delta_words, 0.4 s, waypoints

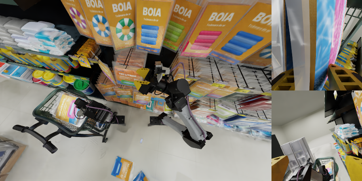R 8 331 227, -92 -31 23, 11 36 93, 87. L -550 807 227, -79 56 24, -60 -79 -15, 27. Camera 1731, -1 90 43, 100 1 0

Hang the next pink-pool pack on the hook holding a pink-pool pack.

R right 0 open 1 L left 12 up 82 tipnear 1 ccw 6 tipleft 11 close 25
